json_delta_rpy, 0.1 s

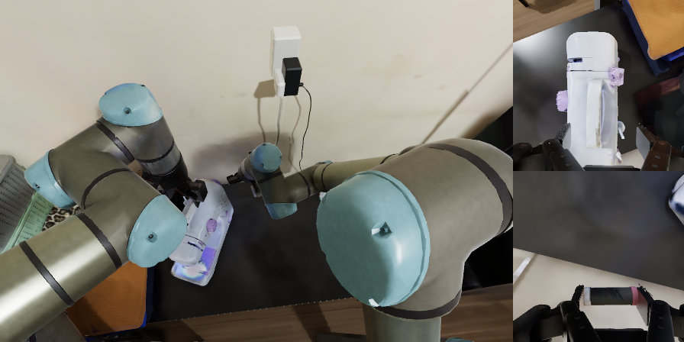R 568 55 95, 37 27 -89, -42 90 9, 57. L 382 191 308, 1 -1 -100, 33 94 0, 72. Camera 99 23 852, 55 -3 -84, -6 -100 0

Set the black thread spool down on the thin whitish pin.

{"right": {"position": {"x": -1.3, "y": 4.4, "z": 17.0}, "rotation": {"roll": 1.8, "pitch": -3.8, "yaw": 4.8}, "grip": 0.20}}
